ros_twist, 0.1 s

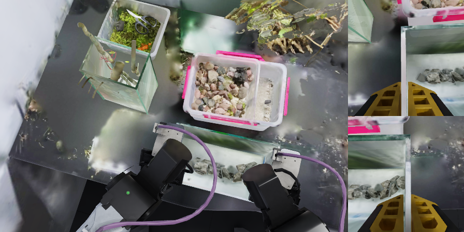R 203 -191 136, 52 -16 -84, -26 -97 3, 5. L 260 47 136, 53 -16 -84, -26 -97 2, 5. Camera 148 -6 863, 27 6 -96, 1 -100 -6

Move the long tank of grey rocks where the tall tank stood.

right_twist: {linear: {x: -0.015, y: -0.005, z: -0.028}, angular: {x: -0.02, y: 0.13, z: 0.00}}
right_gripper: {position: 0.003}
left_twist: {linear: {x: -0.020, y: 0.010, z: -0.027}, angular: {x: 0.10, y: 0.08, z: -0.03}}
left_gripper: {position: 0.004}
